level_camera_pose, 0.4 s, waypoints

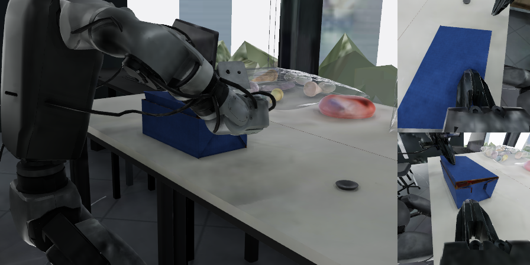R 39 228 910, -22 27 94, 97 0 23, 0. L -39 220 1062, 58 66 -48, -65 1 -76, 0. Camera 326, 0 27 96, 100 0 0
R510557478478527594597500523000 L490555516558566452435501424000

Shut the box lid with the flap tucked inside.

R510557477 L488560516554569453435499424000
